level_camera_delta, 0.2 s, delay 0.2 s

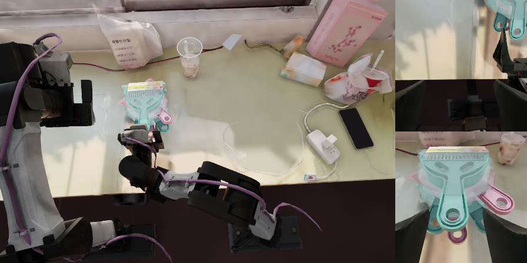R -168 751 325, -7 4 100, 100 -1 7, 68. L -303 568 272, -4 87 49, 100 2 3, 87. Camera 873, 0 92 38, 100 0 0

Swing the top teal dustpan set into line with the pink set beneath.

R498500501500498500499 L500500500
